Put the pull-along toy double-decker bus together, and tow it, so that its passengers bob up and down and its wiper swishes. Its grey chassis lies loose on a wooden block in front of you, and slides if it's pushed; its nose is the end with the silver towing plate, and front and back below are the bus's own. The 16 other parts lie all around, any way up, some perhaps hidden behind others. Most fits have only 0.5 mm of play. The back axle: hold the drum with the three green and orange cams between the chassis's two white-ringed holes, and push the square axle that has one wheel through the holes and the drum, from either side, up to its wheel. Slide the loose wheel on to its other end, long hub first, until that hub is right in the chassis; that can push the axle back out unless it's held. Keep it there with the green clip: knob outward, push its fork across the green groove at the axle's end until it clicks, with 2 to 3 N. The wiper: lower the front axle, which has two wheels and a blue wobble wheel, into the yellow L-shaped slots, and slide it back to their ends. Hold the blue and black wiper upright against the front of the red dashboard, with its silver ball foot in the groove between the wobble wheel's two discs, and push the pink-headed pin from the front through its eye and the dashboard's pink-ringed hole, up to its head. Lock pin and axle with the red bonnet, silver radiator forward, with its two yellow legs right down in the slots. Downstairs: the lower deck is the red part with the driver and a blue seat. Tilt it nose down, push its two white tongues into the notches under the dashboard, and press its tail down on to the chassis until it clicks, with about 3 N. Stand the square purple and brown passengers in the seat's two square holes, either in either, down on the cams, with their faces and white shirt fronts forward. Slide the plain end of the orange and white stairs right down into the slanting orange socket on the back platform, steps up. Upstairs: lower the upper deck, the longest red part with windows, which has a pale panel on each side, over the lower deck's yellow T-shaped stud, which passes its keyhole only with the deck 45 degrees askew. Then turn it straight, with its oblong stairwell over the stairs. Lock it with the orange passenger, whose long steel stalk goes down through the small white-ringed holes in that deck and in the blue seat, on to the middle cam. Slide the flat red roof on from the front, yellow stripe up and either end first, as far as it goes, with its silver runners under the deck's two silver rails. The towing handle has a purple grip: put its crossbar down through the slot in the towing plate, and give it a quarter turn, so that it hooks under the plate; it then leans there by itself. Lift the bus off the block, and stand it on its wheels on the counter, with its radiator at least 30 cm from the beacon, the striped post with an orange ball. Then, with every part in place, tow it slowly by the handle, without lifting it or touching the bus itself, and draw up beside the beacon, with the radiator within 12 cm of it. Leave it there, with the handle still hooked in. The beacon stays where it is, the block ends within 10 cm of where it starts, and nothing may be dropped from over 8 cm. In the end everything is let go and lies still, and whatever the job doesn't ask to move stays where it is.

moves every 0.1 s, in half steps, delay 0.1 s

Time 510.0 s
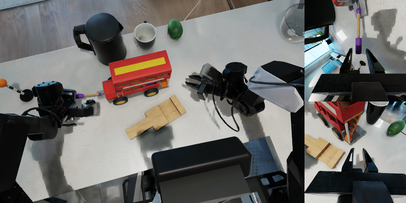C574 R535682322425550544550500586023 L428683306496582557488556418036

L499506508502500500464
L499500506502500500464
L500498502502500500478
L500498502500500500484
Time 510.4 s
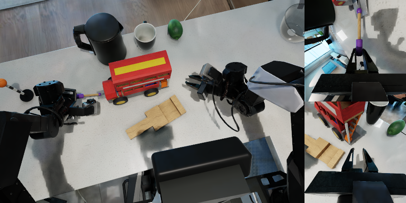C574 R535682322425550544550500586023 L428684307495582558488557419016

L500498504502500500484
L500498502502500500484
hold
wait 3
L504488500492500515490
